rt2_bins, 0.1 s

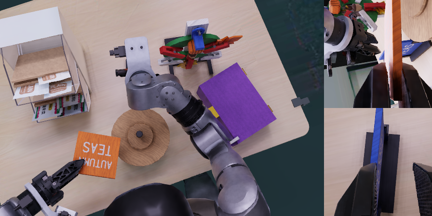R 369 -65 114, 59 -9 -81, -21 -98 -4, 22. L 185 116 187, 35 -87 -34, -14 32 -94, 5. Camera 93 -26 968, 19 -7 -98, -34 -94 0

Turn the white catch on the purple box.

0 123 128 128 129 116 137 188 128 128 128 128 128 128 255
